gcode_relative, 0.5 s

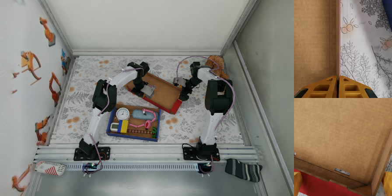R 383 -222 47, 0 45 -89, 97 -22 -11, 92. L 362 25 38, -16 -21 -96, -85 53 3, 2. Camera -179 -1 946, 50 0 -87, 0 -100 0

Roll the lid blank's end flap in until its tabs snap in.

T1 G91 G1 X-0.7 Y-9.6 Z8.4 A1.1 B4.5 C5.4 S92.3
T2 G91 G1 X3.0 Y4.3 Z-0.9 A1.5 B0.5 C0.6 S0.0
